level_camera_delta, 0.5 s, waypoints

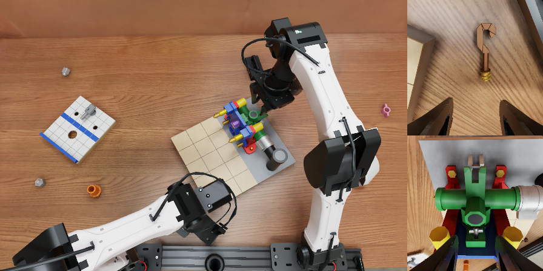R 150 704 352, -23 96 -13, 48 0 -88, 38. L -47 815 82, -6 100 5, -59 1 -80, 44. Camera 888, 0 93 36, 100 0 0

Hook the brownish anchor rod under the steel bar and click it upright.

R500500500500500500501 L516498481498498499501
